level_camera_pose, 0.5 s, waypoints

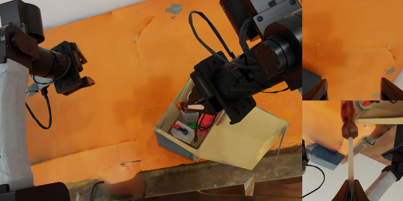R -9 409 129, -66 75 -8, 48 33 -81, 6. L -270 502 258, 16 95 27, -31 -21 93, 59. Camera 713, -19 93 32, 98 20 0
R498602282434575492548533419006 L432625315516595527469479593059

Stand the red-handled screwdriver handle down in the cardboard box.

R491621289449583477554510416000 L432625315516595527469479593060
